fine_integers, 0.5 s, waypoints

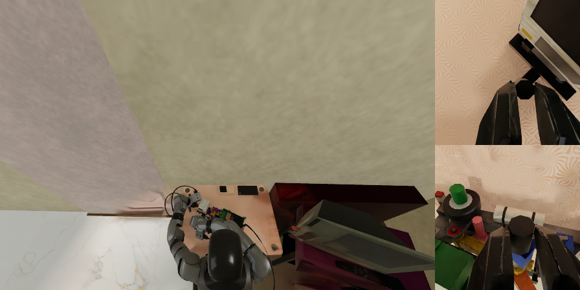R 245 74 68, 25 -40 -88, 39 88 -28, 18. L 356 172 45, 19 -46 -87, -93 -37 -1, 13. Camera -55 50 1145, 64 0 -77, 2 -100 2
24465,7413,6819,4979,27233,-5060,1773,35608,17247,4476,23121,-15640,6204,1296

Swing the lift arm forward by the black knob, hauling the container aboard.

24636,7537,5354,4889,27160,-5134,0,35610,17231,4474,23111,-15638,6189,0
